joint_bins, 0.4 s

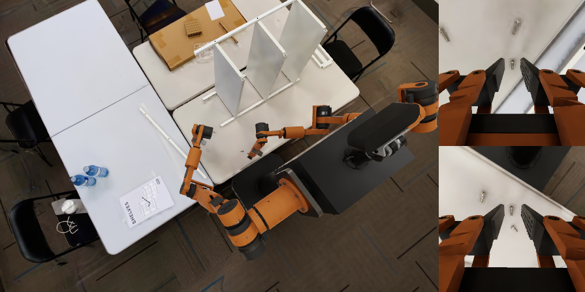R joints 127 -107 -152 -58 24 89 -146, 245 52 45, 3 2 -100, -45 89 0, 29. L joints -112 -78 144 -73 -23 78 102, 479 298 43, 3 2 -100, -53 85 0, 28. Camera 106 378 1400, 21 -13 -97, -54 -84 0

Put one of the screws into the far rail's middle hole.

121 127 134 137 118 119 122 100 130 125 128 139 130 119 129 98
